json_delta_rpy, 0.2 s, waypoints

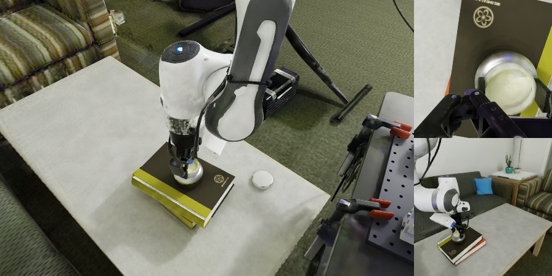R 537 85 144, 0 0 -100, -16 99 0, 58. Camera 254 452 771, 35 -57 -75, -85 -53 0

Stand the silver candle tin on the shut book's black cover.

{"arm": {"position": {"x": 0.1, "y": 0.1, "z": 0.0}, "rotation": {"roll": 0.4, "pitch": 0.0, "yaw": -0.9}, "grip": 1.00}}
